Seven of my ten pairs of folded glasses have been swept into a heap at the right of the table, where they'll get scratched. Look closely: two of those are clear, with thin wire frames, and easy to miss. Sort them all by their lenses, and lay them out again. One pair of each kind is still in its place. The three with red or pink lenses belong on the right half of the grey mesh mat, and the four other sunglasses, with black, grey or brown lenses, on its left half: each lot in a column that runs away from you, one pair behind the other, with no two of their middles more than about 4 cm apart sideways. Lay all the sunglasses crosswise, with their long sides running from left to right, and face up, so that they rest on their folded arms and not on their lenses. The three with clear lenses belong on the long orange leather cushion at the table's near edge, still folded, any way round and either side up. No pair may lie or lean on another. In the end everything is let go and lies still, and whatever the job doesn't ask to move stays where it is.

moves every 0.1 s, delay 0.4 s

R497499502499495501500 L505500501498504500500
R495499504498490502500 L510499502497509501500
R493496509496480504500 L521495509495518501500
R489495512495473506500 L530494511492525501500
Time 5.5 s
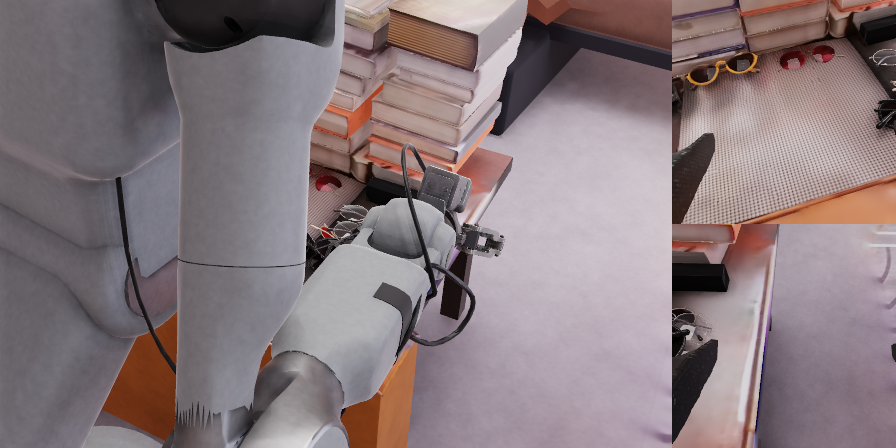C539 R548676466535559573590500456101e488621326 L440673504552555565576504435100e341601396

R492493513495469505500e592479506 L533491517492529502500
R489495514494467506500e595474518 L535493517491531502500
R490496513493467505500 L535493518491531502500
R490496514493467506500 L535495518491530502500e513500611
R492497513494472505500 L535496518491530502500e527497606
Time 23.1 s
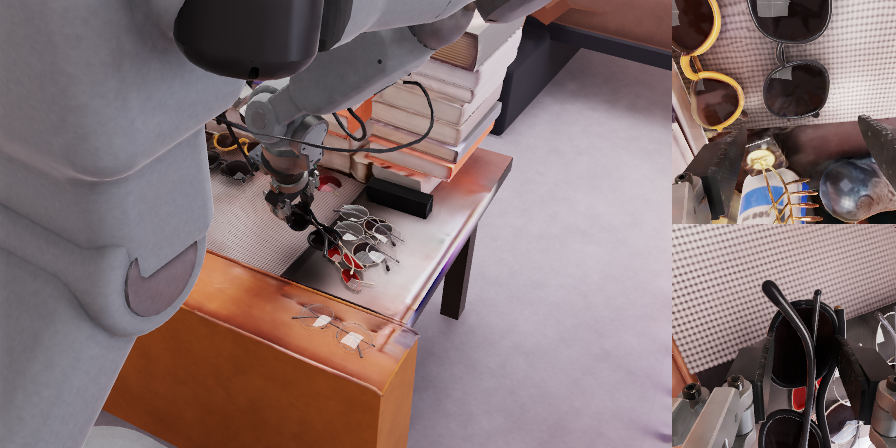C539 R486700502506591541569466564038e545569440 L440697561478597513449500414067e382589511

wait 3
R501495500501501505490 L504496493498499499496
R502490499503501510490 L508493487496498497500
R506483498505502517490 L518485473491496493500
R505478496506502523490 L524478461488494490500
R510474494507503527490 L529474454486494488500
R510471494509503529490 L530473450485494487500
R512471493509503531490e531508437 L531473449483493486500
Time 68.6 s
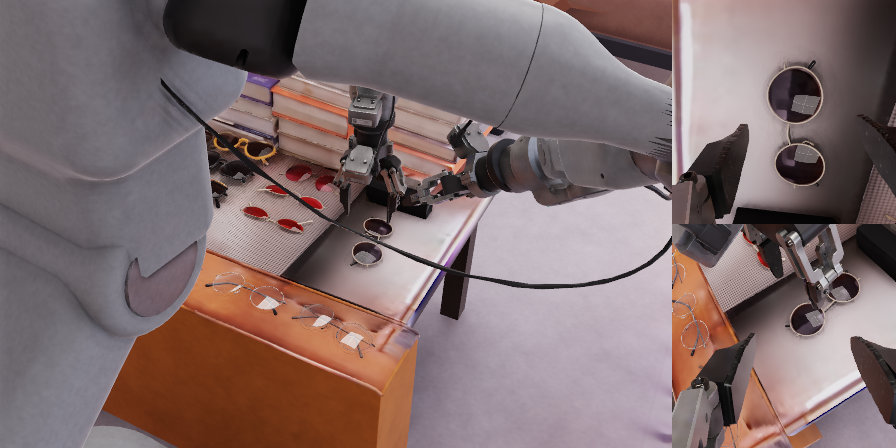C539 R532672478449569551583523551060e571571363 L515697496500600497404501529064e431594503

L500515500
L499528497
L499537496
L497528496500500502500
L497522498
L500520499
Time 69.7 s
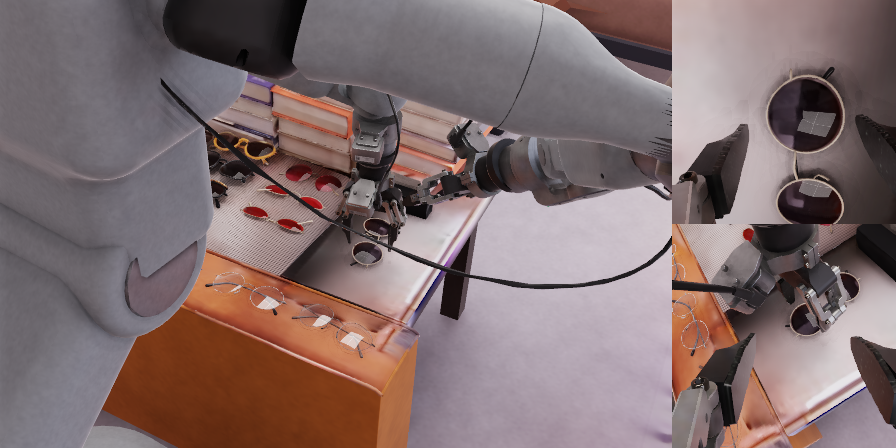C539 R532672478449569551583523551060e571571363 L516713495499600497404500529064e436599497

L499503499500501500472
L499501499500500500479
L499501499500500500489
L499493499500500500489
L499486499500500500489
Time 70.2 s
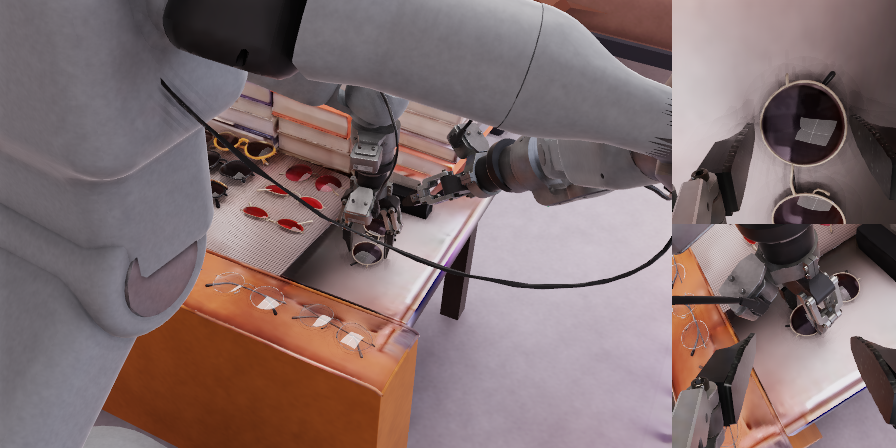C539 R532672478449569551583523551060e571571363 L516715495500600498404500529048e436600496

L501471500
L503461500
L504466500
L504477499
L501489499
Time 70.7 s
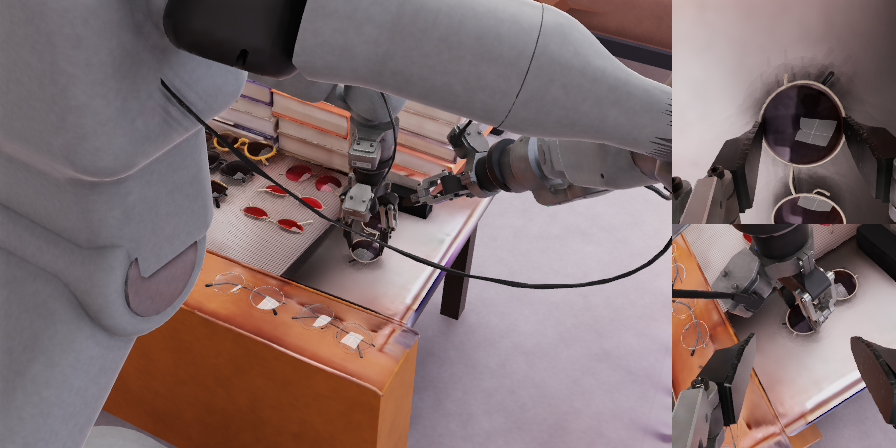C539 R532672478449569551583523551060e571571363 L515711495499600498404499529048e434599498

L501495500
hold
hold
hold
L492499503500496500490
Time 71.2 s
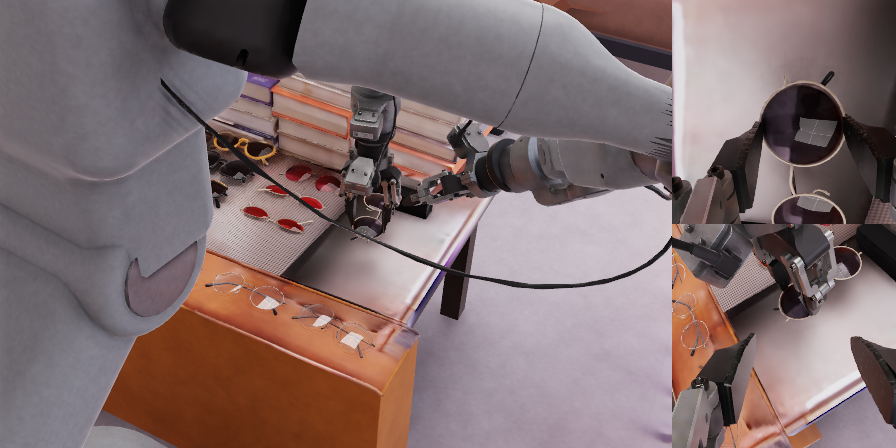C539 R532672478449569551583523551060e571571363 L516701495500600498404500529048e431595502

L484499506500492500490
L466500510500485500490
L455501511500480500490
L445501513500476501490e445497516
L443500513500474500490e442495513
L440500516500474500490
L440500514499474500490
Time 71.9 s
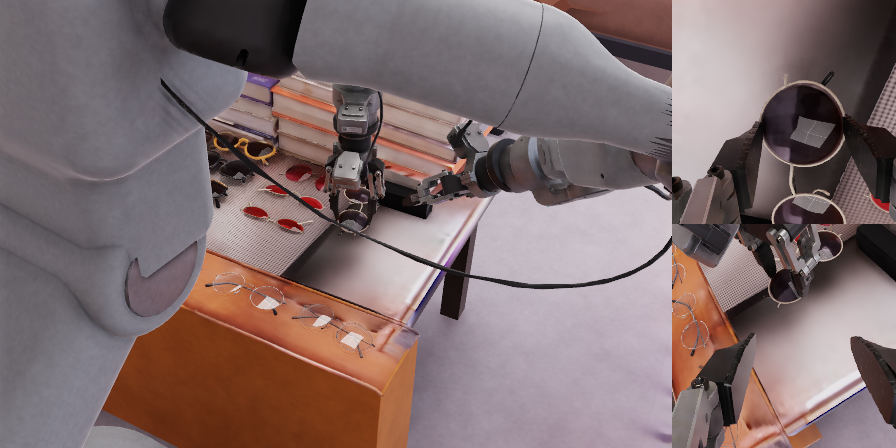C539 R532672478449569551583523551060e571571363 L504701500500600499400500508048e419595505

L442500513500473500490
L442500514500473500490
L441500514500474499490
L441500516500473500490
L440500515500473500490
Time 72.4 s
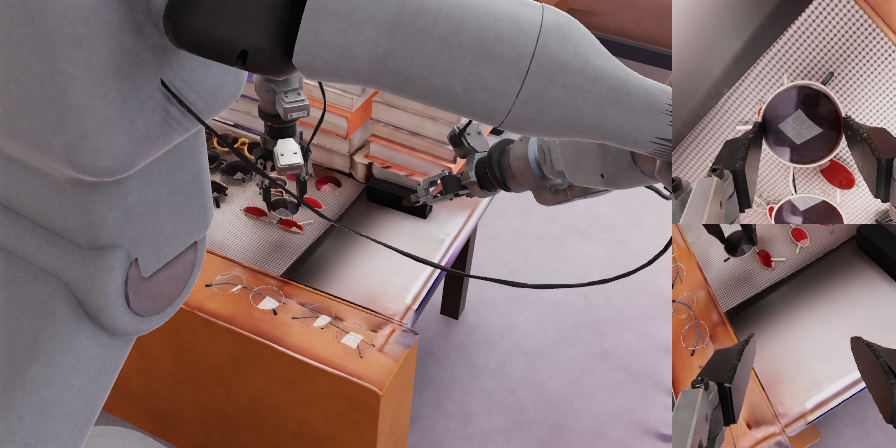C539 R532672478449569551583523551060e571571363 L474700509500600500408500460048e390593509

L441500516500473500490
L452515512500479500490
L466530509500485500490e481512480
L481536502499492501490e496520485
L491534500500497501490
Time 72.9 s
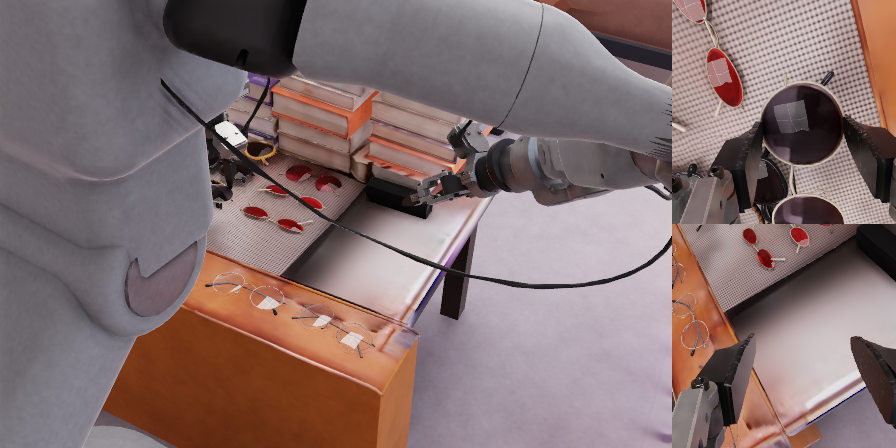C539 R532672478449569551583523551060e571571363 L445700518500600500438500421048e365591503

L500523499
L498515499
L499508500500500500515
L499504499500500500515
L499502499500500500513
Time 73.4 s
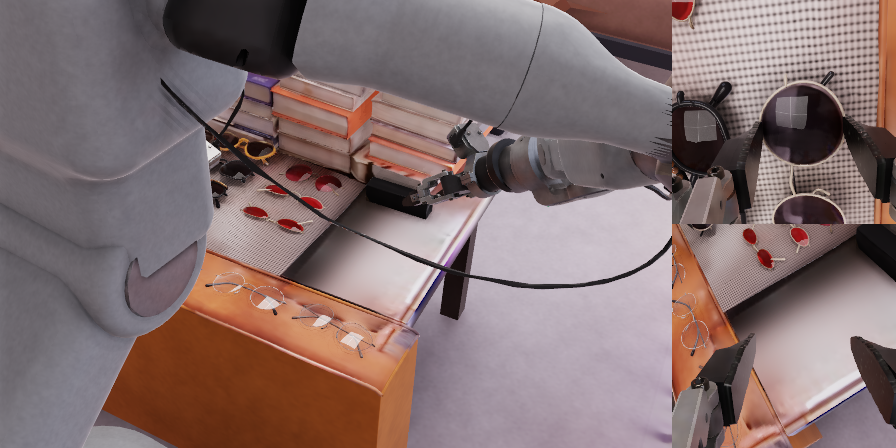C539 R532672478449569551583523551060e571571363 L437713521500600500449500414048e358595497

L500502499
L500502499
L499502499
hold
hold
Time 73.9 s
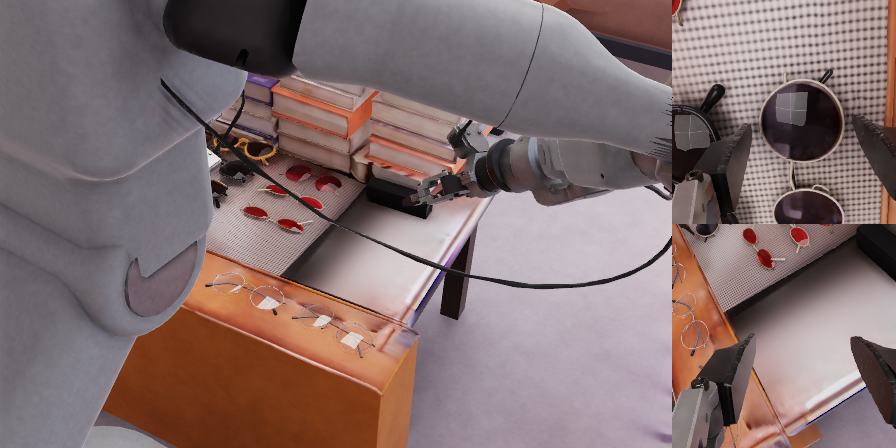C539 R532672478449569551583523551060e571571363 L436715521500600501449501414062e359596497

L500492500
L501485500
L502467502
L503453503
L509442511498501495538
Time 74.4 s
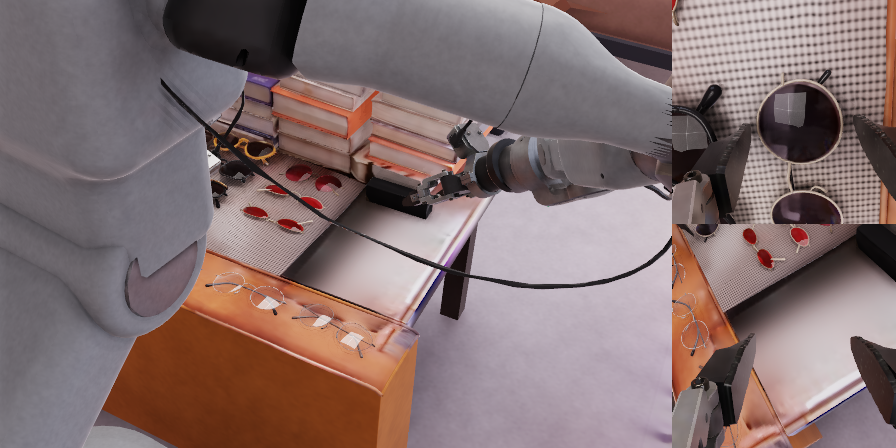C539 R532672478449569551583523551060e571571363 L436715520500600500449500414062e358594497

L515439516495502491538
L518439527494502488528e487482501
L521441530493502486510e492487501
L520442532493501486500
L517444534493501487500
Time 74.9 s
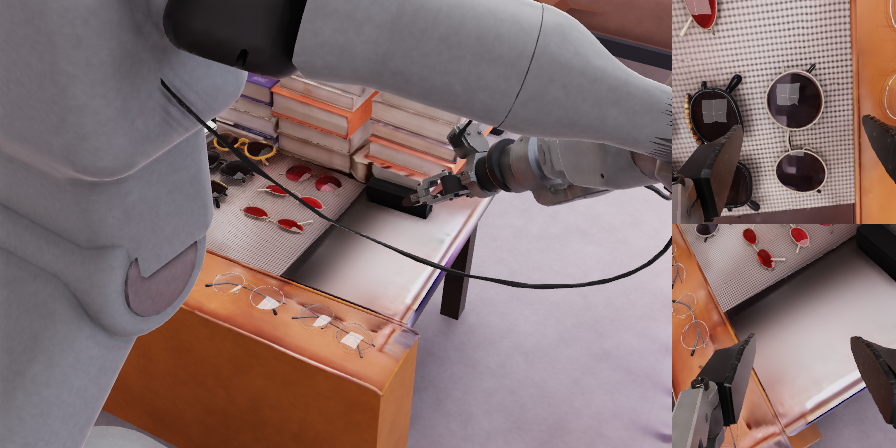C539 R532672478449569551583523551060e571571363 L438693522505600495448499414090e354587499

L515451529494500488500
L512459526495500490500
L507473517497500494500
L506483513499500496500
L503492504e501491504
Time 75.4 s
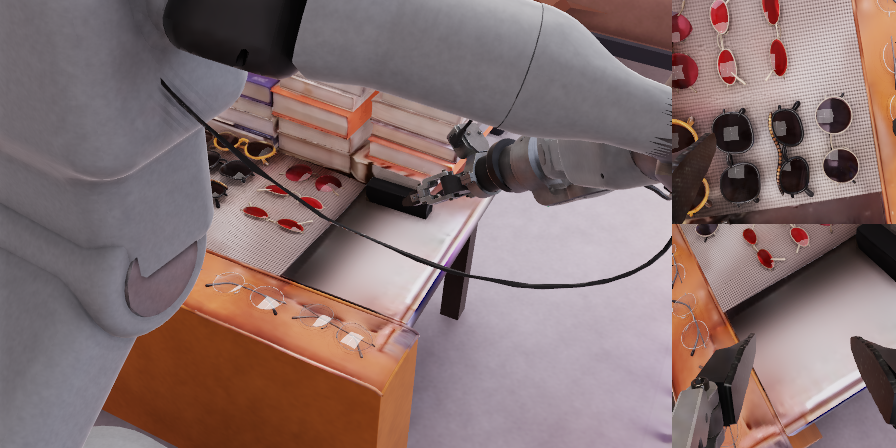C539 R532672478449569551583523551060e571571363 L448666535528594481445500417099e352581501

L502496502e500492504
L498500502
hold
hold
hold
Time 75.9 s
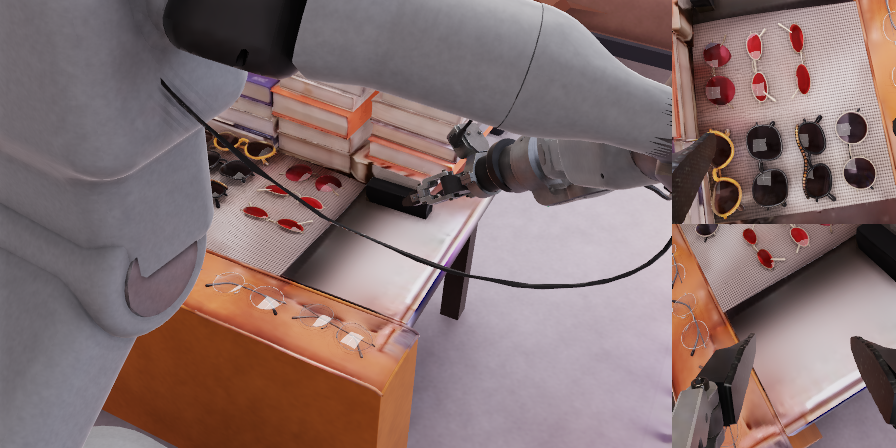C539 R532672478449569551583523551060e571571363 L451658539534591478444501417099e353578502

hold
hold
hold
hold
hold
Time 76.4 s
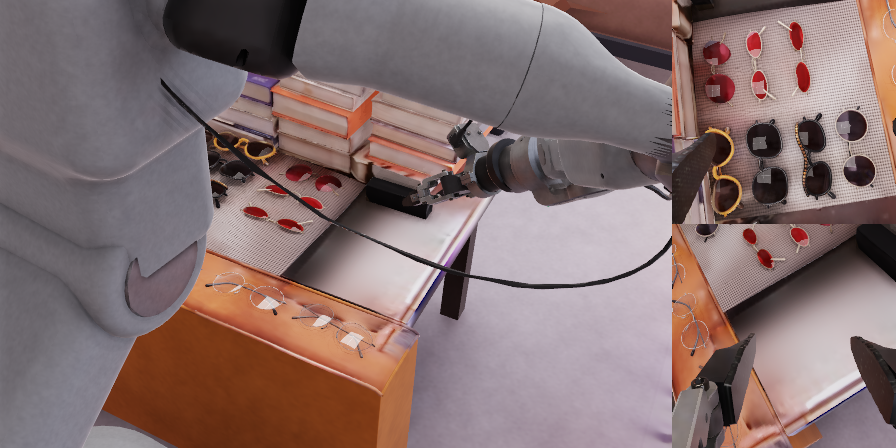C539 R532672478449569551583523551060e571571363 L450658540534591478444500417099e353578503

hold
hold
hold
hold
hold
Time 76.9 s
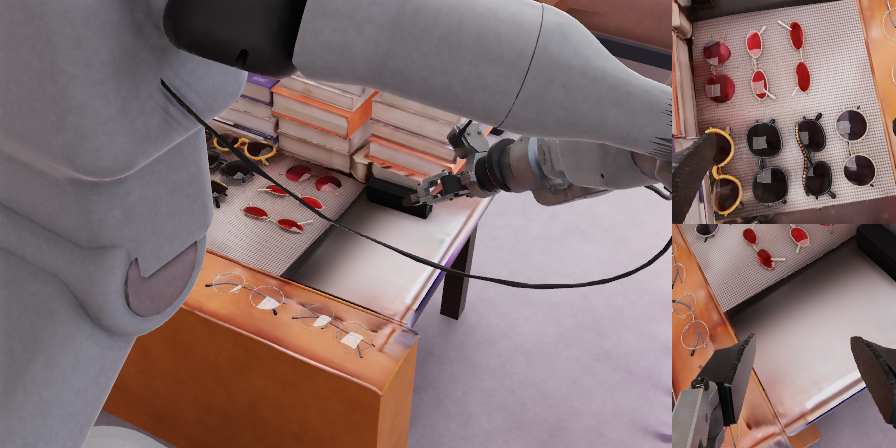C539 R532672478449569551583523551060e571571363 L450658540534591478444501417099e353578503

hold
hold
hold
hold
hold
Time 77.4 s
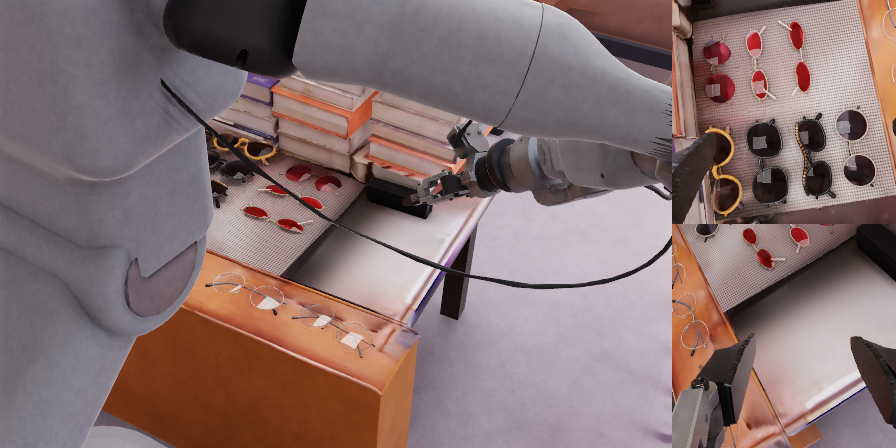C539 R532672478449569551583523551060e571571363 L450658540534591478444501417099e353578503

done
